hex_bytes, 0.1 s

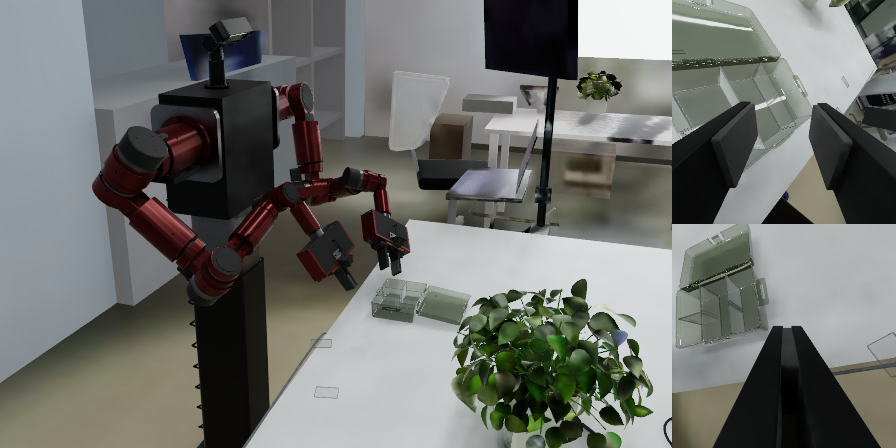R 33 757 1633, 55 83 -12, -50 21 -84, 0. L 146 765 1758, 7 61 -79, -70 -54 -48, 39. Camera 866, 0 34 94, 100 0 0

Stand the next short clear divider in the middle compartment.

8337257C48548D7697FFF78E8808056A486680091A
